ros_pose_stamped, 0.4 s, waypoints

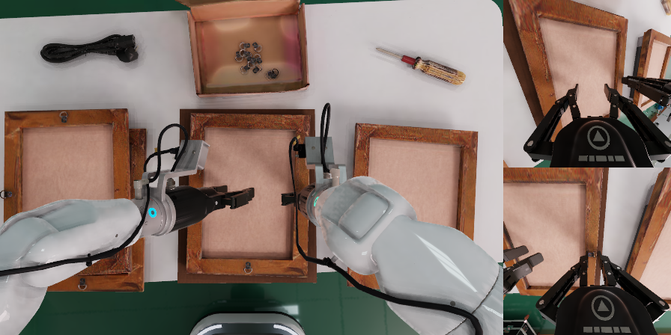R 446 -127 48, 7 0 -100, 0 -100 0, 23. L 455 13 50, 15 -50 -85, -8 -87 49, 60. Camera 447 -6 856, 7 -1 -100, 0 -100 1
right_pose: {position: {x: 0.4461, y: -0.1268, z: 0.0476}, orientation: {x: -0.999, y: -0.002, z: -0.033, w: 0.001}}
right_gripper: {position: 0.0227}
left_pose: {position: {x: 0.4546, y: 0.0134, z: 0.0500}, orientation: {x: 0.963, y: -0.021, z: 0.082, w: 0.257}}
left_gripper: {position: 0.0603}

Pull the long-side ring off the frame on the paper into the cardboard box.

right_pose: {position: {x: 0.4485, y: -0.1286, z: 0.0640}, orientation: {x: -0.999, y: 0.001, z: -0.035, w: 0.001}}
right_gripper: {position: 0.0000}
left_pose: {position: {x: 0.4515, y: 0.0181, z: 0.0440}, orientation: {x: 0.965, y: -0.021, z: 0.079, w: 0.251}}
left_gripper: {position: 0.0601}
